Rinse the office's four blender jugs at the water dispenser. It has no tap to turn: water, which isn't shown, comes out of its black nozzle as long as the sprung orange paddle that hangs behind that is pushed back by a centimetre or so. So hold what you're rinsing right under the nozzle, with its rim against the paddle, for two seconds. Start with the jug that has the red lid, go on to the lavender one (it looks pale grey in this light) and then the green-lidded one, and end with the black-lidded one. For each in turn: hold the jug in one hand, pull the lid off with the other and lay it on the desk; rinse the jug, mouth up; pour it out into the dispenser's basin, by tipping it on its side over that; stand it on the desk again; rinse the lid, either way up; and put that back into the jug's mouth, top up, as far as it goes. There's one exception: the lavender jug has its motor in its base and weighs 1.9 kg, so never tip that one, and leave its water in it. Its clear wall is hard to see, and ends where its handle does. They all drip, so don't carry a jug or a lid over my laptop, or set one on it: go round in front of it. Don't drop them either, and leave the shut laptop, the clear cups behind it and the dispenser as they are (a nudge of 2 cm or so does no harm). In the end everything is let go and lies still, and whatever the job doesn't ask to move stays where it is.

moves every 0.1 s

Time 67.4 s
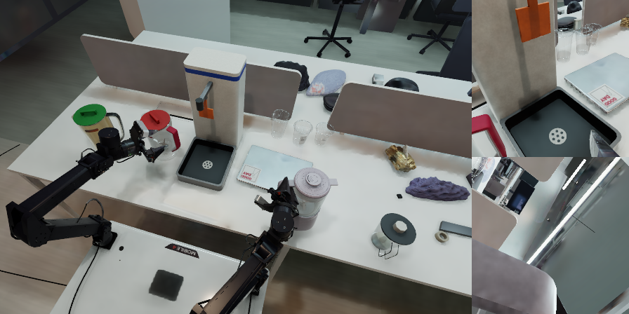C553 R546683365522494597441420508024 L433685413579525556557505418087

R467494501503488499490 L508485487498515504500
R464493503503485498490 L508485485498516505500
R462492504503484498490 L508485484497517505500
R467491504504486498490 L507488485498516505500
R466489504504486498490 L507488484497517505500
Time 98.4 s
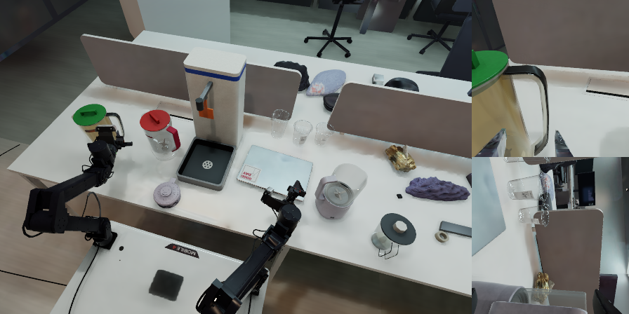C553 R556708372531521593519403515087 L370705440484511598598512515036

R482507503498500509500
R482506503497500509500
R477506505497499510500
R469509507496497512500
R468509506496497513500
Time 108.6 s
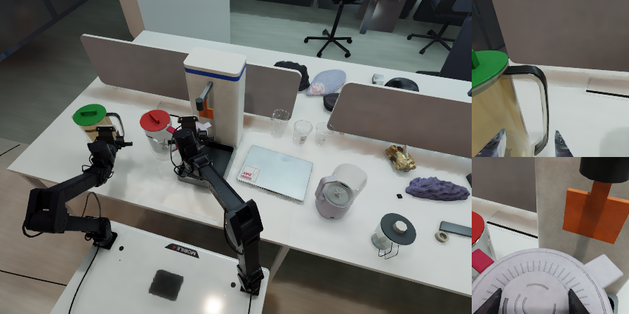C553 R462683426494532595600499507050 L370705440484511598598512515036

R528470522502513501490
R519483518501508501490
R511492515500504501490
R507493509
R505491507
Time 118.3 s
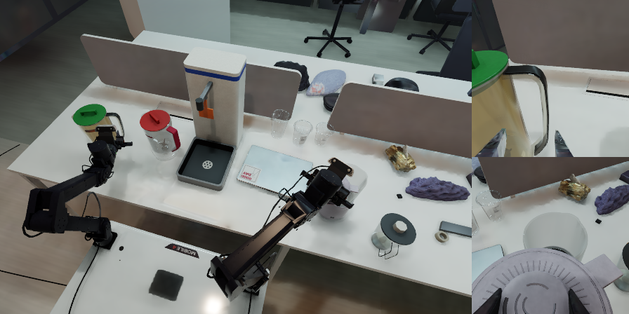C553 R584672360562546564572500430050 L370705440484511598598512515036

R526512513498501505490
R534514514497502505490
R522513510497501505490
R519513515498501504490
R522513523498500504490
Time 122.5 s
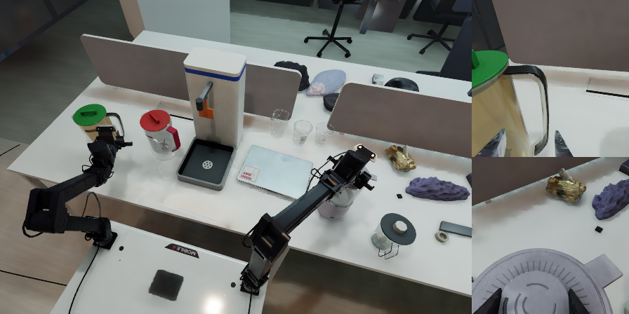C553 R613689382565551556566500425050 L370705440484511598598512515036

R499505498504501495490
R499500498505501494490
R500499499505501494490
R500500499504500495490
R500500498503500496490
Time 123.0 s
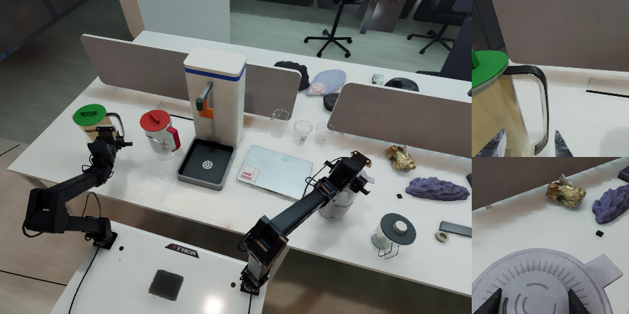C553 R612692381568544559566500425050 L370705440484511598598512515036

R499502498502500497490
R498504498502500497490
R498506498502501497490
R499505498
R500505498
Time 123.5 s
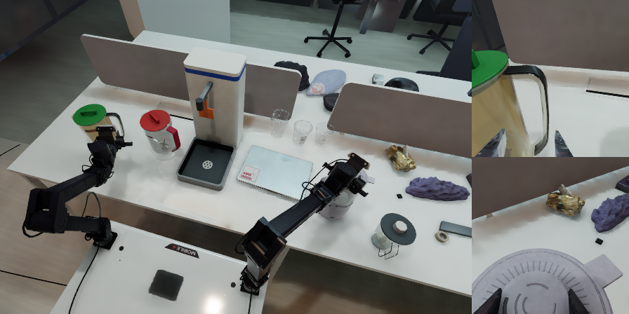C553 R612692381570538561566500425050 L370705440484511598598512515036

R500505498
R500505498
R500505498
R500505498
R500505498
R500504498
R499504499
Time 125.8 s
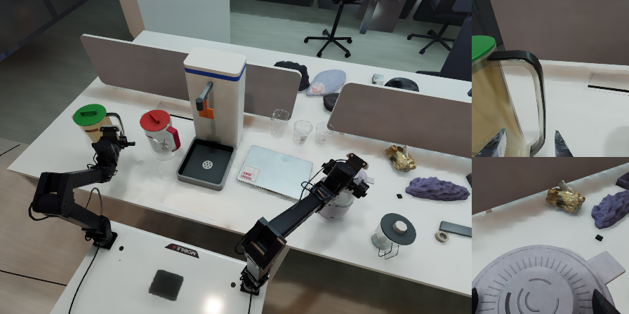C553 R611693381569540560566499424087 L369712448483511598598512515036

R502498501 L495510528507501501500
R502497501 L496511524505501501500
R495491496 L495507526505500501500
R488484490 L494507531506500501500
R489485492 L496506521504500501500
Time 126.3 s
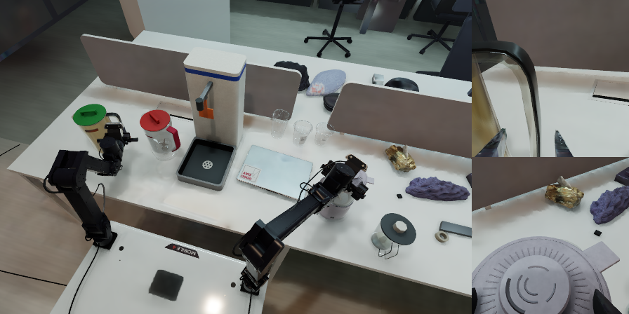C553 R609693378569543559565499424087 L367720460483506598598512516036

R487477490502500498500 L497499515
R484469487503499496500 L497493516
R482464486504499495500 L497497517
R490471492504499495500 L498501510
R491476495503499496500 L499501505
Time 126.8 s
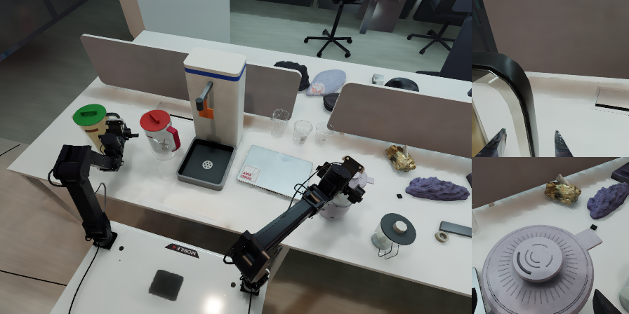C553 R603688372569544558565500424087 L366719466483503599598512516036

R491475494503499496500 L499500504
R491471494504499495500 L499500504
R493473496504499495500 L499501503
R494477497504499495500 L499501502
R495477498504499495500 L499501502
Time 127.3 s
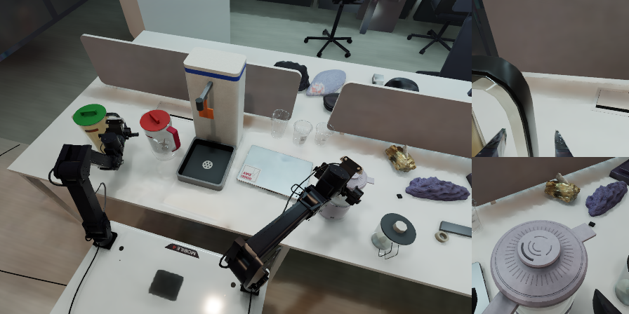C553 R599684369569544558565500424087 L366719468483503599598512516036

R496477499504499495500 L499501502
R496478499504499495500 L499501502
R496477498504499495500 L499501502
R497478500504499495500
R499480501504499495500 L500500502
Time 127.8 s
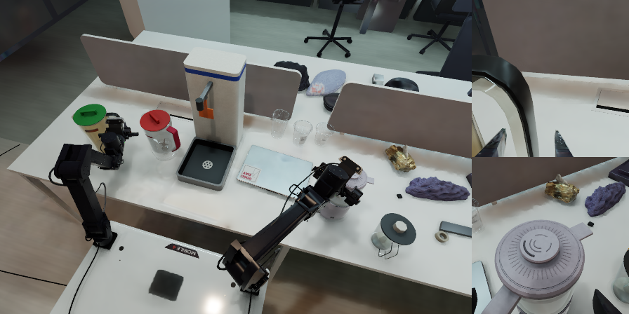C553 R597682367568544558565500424087 L366719468483503599598512516036

R500482502504499495500
R500482503504499495500 L500501501500500500464
R500482503504499495500 L499501501500500500464
R500482502504499495500 L500500501500500500478
R501485502503499495500 L501499501500501500490
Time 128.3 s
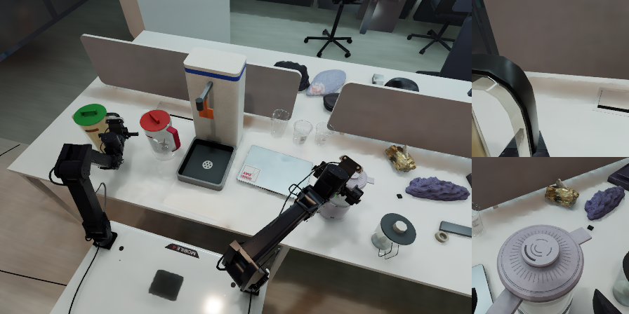C553 R597679368569542559565500424087 L366719469483504598598512517011

R501490502502499497500 L501499501500501500490
R500495501 L501500500500501500490
hold
hold
hold
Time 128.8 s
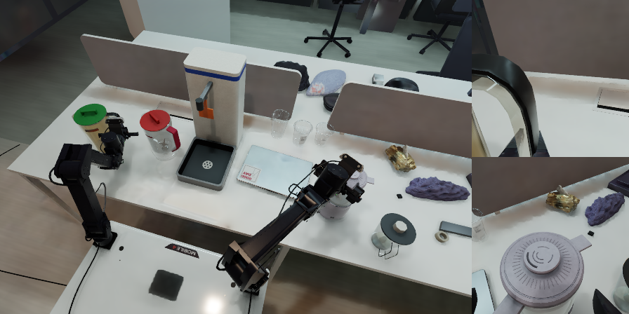C553 R597678368570540560565500424087 L366719469483504599598512516011

hold
R485498504500492500500 L501493500
R470497507499485500500 L501487500
R473499506499486500500 L500488500
R474503506497486501500 L499474499
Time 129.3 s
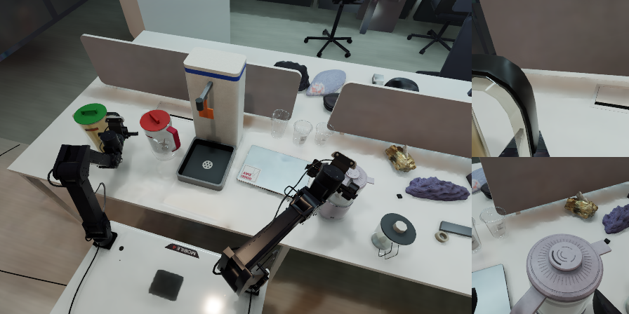C553 R589675370561538570575500434087 L366719469485508599598512514011

R471505507497485502500 L498460499503499501490
R472503505497486502500 L498456499504498501490
R469501506498484501500 L501450493507500502490
R464501507497482501500 L503447485508503503490
R471501506498486501500 L503456488508503503490
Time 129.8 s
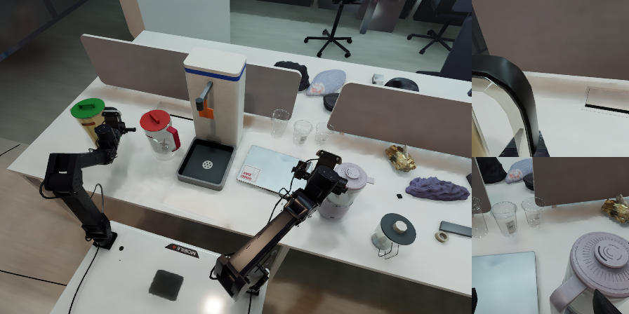C553 R576674373542540582589499454087 L369708465490511599599510508011

R475502504498487501500 L508467481508506503490
R475502504498487501500 L511477472507509503490
R471501505498485501500 L513477467507511503490
R470500505498485501500 L514472468509511503490
R470501505498485501500 L516472467509511503490
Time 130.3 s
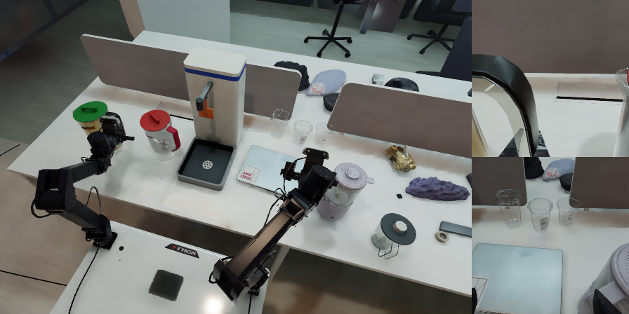C553 R564673375524540588597498474087 L376706452509512599599508490011

R469501504498484501500 L517474467509512504490
R480502502499490501500 L509476480509507504490
R480502502499490501500 L509477480509507504490
R477502503498488501500 L512477474509508504490
R471502504498485502500 L517476468510511504490
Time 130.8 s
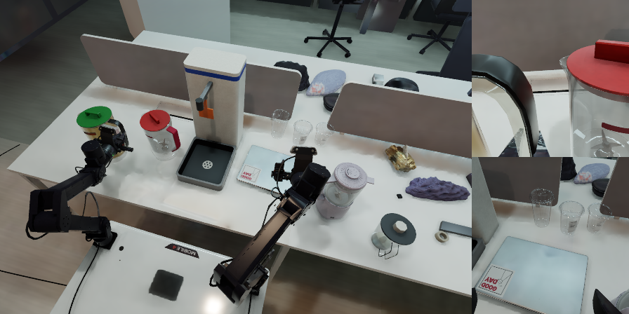C553 R553671377507541591600498493087 L383705438526512596596507473011

R480502502498490502500 L513477479510508504490
R480503502498490502500 L513478480510508504490
R477502503498488501500 L515479475509508504490
R471502503498485501500 L520479470510511504490
R480502502498489501500 L514480480510507503490
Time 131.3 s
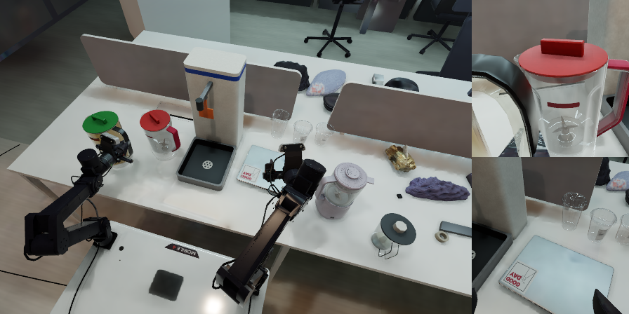C553 R543670379491541591599497511087 L392705426542511590590506457011

R480503501498489502500 L516481481510508503490
R477502502498488502500 L518480477510509503490
R471501502498485502500 L523480471510512503490
R480502501498490501500 L517481480510508503490
R480503501498489501500 L517482481509508503490
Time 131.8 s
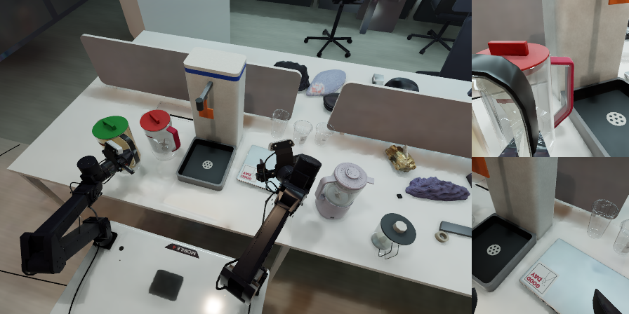C553 R534669380476542588596497528087 L401704414557510581581505442011

R476502502498487501500 L518482479510509503490
R471501502498485502500 L523482474510512502490
R469501501498484502500 L527482472510514502490
R468501501498483501500 L527482473510514501490
R471502501498484501500 L523482477510512501490
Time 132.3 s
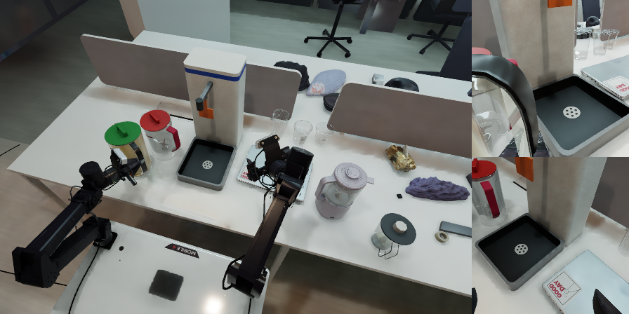C553 R521668382456542580587497549087 L413704401574510567567505426011

R470501501497484501500 L523482478511513501490
R467501500497482502500 L525482477511515501490
R472502499498485502500 L521481481511512500490
R470502499498484502500 L522480481511513499490
R466500500498482501500 L525479480511515499490
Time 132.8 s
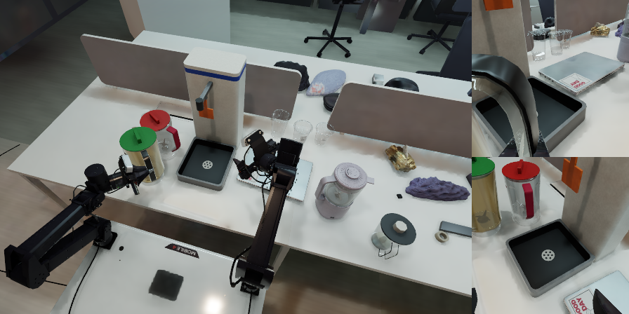C553 R508667383438543566572497569087 L424705390588511547547504412011

R473501499498485502500 L519478485512512498490
R472502498497485502500 L521475483513513497490
R465500498498482502500 L524473482514515496490
R472501498498485502500 L518473487513511496490
R472502498497485501500 L520473485513512495490
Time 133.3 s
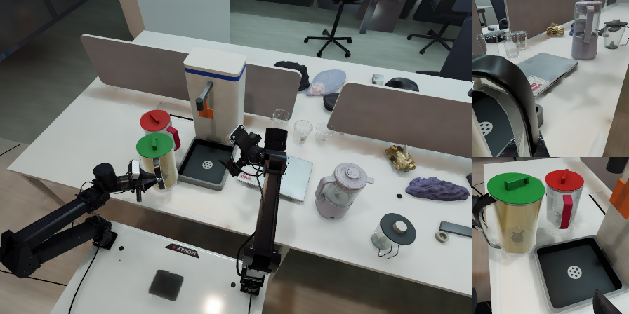C553 R495667384424542549553497584087 L434705381596511524524502403011

R466501498497482501500 L525473483513514495490
R472502497497485502500 L520474487513511495490
R473503496497486502500 L521474485513513494490
R468500496498483502500 L525474484513514493490
R472501496497485502500 L521475487513512493490
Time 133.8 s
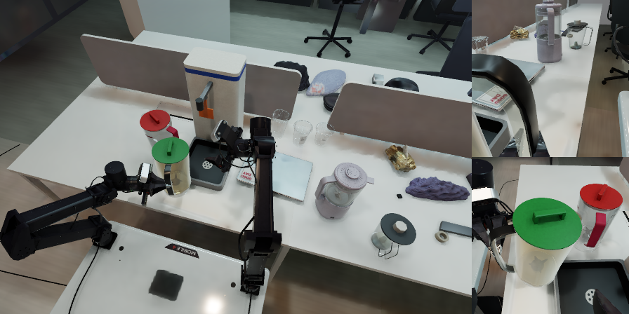C553 R481666385414542530531497595087 L445704372599511502501502400011

R487503496496492502500 L521474485512512492490
R496501495497497501500 L522475487512511492490
R498500496497499501500 L522476487512511492490
R499502497497499502500 L514476492512507492490
R499503497497500501500 L512476494511505492490
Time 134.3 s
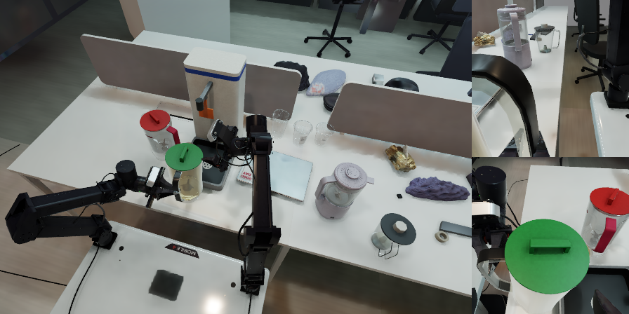C553 R479666385413542526528498596087 L453704365598510484484502401011

R499502497497499501500 L512477496511505491490
R499500497 L513478496511505491490
R500500498 L511478496511504491490
L509477497511504491490
L508477497510503491490
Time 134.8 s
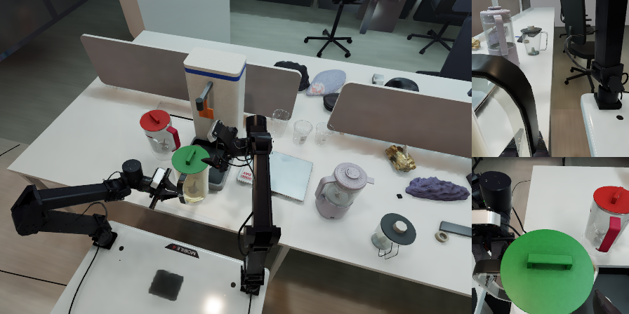C553 R479667384413542525527500596087 L457704362597510476476502403011

L508477497510503491490
L509478498510503491490
L508478499510502491490
L505478500510501491490
L503478502510500491490
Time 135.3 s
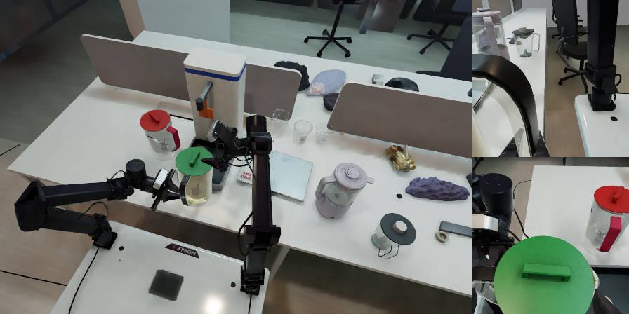C553 R479667384413542524527500596087 L459703360596509472472502404011

L502479503510499491490
L502479503510499491490
L502480503509499491490
L502479503510499491490
L501482503508499492490
L501488502505499495490
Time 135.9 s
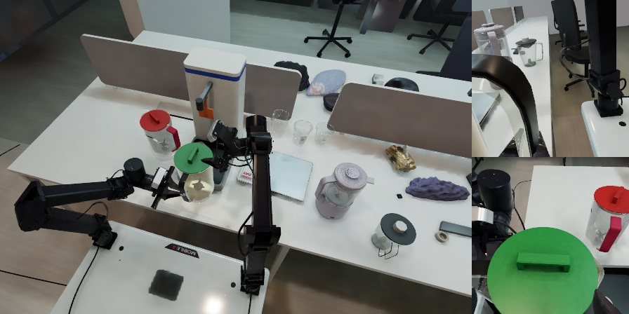C553 R479667384413542524527500596087 L460699360596505472472511405011

L500495501502499498490
hold
hold
hold
hold
R489509504499501501500
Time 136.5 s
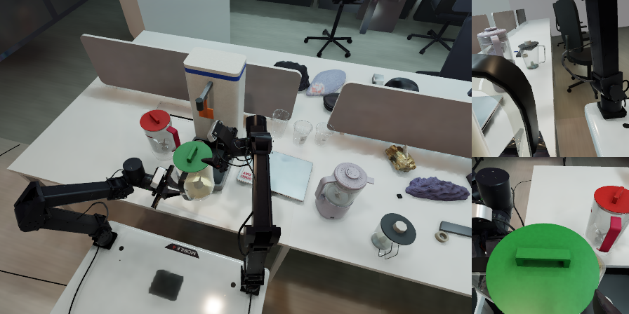C553 R478667384412542524527501596087 L460698361596504473473512405011

R478519508
R482515508
R483512510501503500500
R480514510501503500500
R478513510501503499500
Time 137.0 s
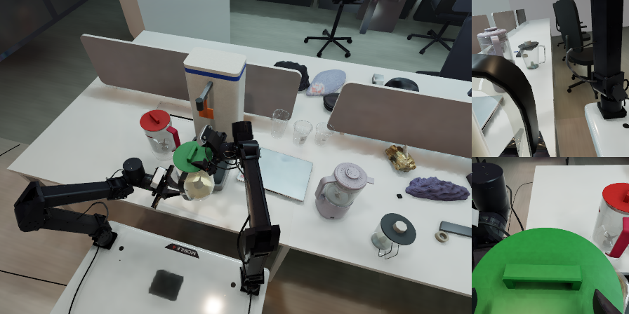C553 R468676387412541523526503596087 L460698361596504473473513405011

R482509510502503499500
R489504508502503499500
R493502506
R498500505
R500501504
